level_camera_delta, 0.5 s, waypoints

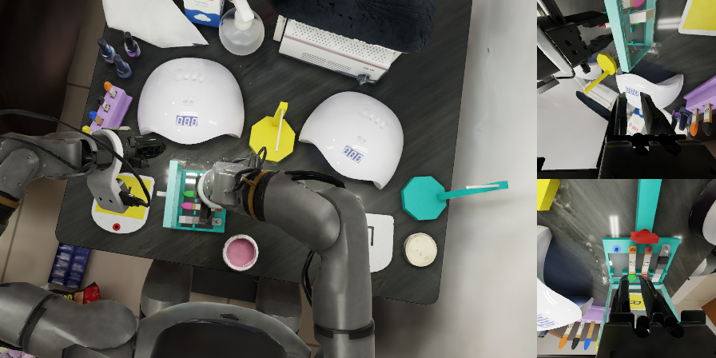R -21 805 80, -21 98 2, -8 0 -100, 15. L -100 724 146, 60 76 24, -80 55 23, 18. Camera 859, 11 99 13, 99 -11 0

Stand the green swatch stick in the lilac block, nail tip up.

R500508500500499499501 L500500500500500500501
